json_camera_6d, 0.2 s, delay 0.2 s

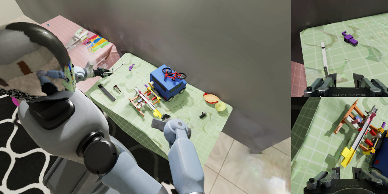R 90 133 989, -10 -2 99, 28 -96 1, 23. L -283 -200 1395, 61 -14 78, 62 70 -36, 31. Camera 1122, 0 -55 -84
{"right": {"position": [0.090, 0.133, 0.989], "rotation": [-0.955, -0.278, -0.104, 0.279, -0.960, 0.006], "gripper": 0.023}, "left": {"position": [-0.283, -0.200, 1.395], "rotation": [0.498, -0.700, -0.512, 0.617, 0.701, -0.358], "gripper": 0.031}}

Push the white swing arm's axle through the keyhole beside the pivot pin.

{"right": {"position": [0.090, 0.133, 0.989], "rotation": [-0.955, -0.277, -0.103, 0.278, -0.960, 0.006], "gripper": 0.022}, "left": {"position": [-0.298, -0.203, 1.418], "rotation": [0.413, -0.756, -0.508, 0.700, 0.620, -0.355], "gripper": 0.031}}
